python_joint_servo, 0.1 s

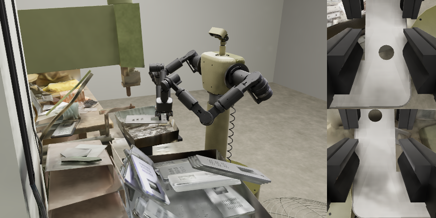R joints -35 77 46 -106 61 94 -4, 389 -28 117, 18 55 -82, 95 -32 0, 34. L joints -139 -98 134 -86 -62 98 41, 402 11 117, -19 -57 -80, -95 32 0, 34. Camera 987 1613 802, -32 -88 -34, -94 34 0
right.servo_j([-0.619, 1.347, 0.800, -1.842, 1.061, 1.636, -0.070])
right.gripper.move(0.034)
left.servo_j([-2.423, -1.704, 2.336, -1.496, -1.078, 1.707, 0.722])
left.gripper.move(0.034)

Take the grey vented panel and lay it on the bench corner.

right.servo_j([-0.618, 1.346, 0.799, -1.842, 1.062, 1.635, -0.068])
right.gripper.move(0.022)
left.servo_j([-2.423, -1.704, 2.336, -1.497, -1.078, 1.706, 0.724])
left.gripper.move(0.072)
